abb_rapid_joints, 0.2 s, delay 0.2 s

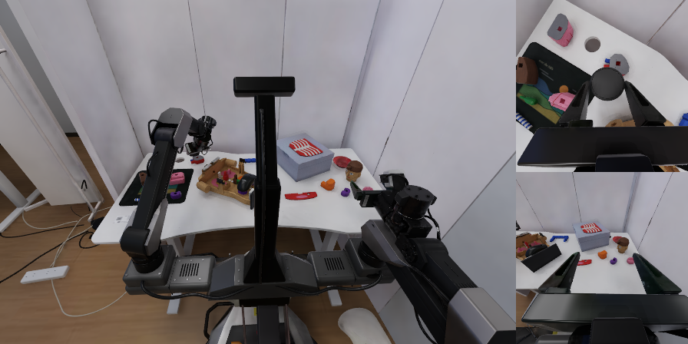R joints 0 1 -2 -2 0 -1, 130 -330 241, 100 1 -9, 1 -100 0, 92. L joints -12 137 -105 20 34 -35, 545 309 107, 54 44 -72, 57 -82 -7, 57. Camera -367 25 673, 79 -2 -61, -3 -100 0
T_ROB_R: MoveAbsJ [0.2,1.1,-1.6,-1.6,0.0,-1.2], vmax, fine, tool0;
T_ROB_R: g_MoveTo 92.2;
T_ROB_L: MoveAbsJ [-12.0,137.0,-105.2,20.1,33.6,-35.3], vmax, fine, tool0;
T_ROB_L: g_MoveTo 57.2;

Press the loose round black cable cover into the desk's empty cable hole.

T_ROB_L: MoveAbsJ [-2.0,141.7,-93.0,-11.3,26.6,-22.2], vmax, fine, tool0;
T_ROB_L: g_MoveTo 46.3;
